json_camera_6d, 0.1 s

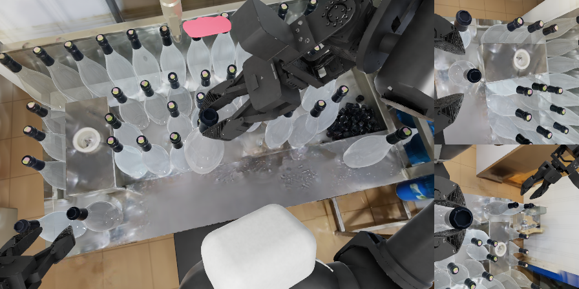R -19 -36 466, -69 36 62, -20 -93 31, 30. L -349 183 578, -2 -30 95, 100 -4 0, 60. Camera 944, 0 -29 -96
{"right": {"position": [-0.019, -0.036, 0.466], "rotation": [-0.692, -0.091, -0.716, -0.200, -0.929, 0.311], "gripper": 0.030}, "left": {"position": [-0.349, 0.183, 0.578], "rotation": [-0.040, -0.953, -0.299, 0.999, -0.043, 0.003], "gripper": 0.060}}

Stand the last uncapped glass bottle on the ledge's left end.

{"right": {"position": [-0.023, -0.016, 0.455], "rotation": [-0.668, -0.046, -0.743, -0.259, -0.921, 0.290], "gripper": 0.000}, "left": {"position": [-0.349, 0.183, 0.578], "rotation": [-0.040, -0.954, -0.298, 0.999, -0.043, 0.004], "gripper": 0.060}}
